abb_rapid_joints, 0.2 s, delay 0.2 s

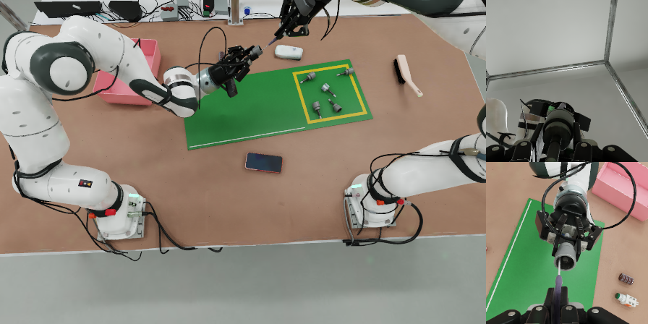R joints 21 -8 10 -115 34 120 -98, 443 -124 427, -1 54 -84, 90 37 23, 10. L joints -11 33 -30 -123 -133 89 -7, 437 -42 357, 14 -84 52, 98 18 4, 32. Camera -174 26 1018, 31 -2 -95, -4 -100 1
T_ROB_R: MoveAbsJ [20.8,-8.0,10.4,-114.6,33.5,120.1,-98.0], vmax, fine, tool0;
T_ROB_R: g_MoveTo 9.8;
T_ROB_L: MoveAbsJ [-11.1,33.4,-29.9,-122.9,-133.0,89.1,-6.7], vmax, fine, tool0;
T_ROB_L: g_MoveTo 31.9;

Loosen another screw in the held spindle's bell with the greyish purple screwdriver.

T_ROB_R: MoveAbsJ [20.2,-10.4,9.3,-115.7,32.8,119.0,-99.9], vmax, fine, tool0;
T_ROB_R: g_MoveTo 0.3;
T_ROB_L: MoveAbsJ [-11.3,33.7,-30.2,-121.9,-131.5,90.0,-7.3], vmax, fine, tool0;
T_ROB_L: g_MoveTo 0.0;
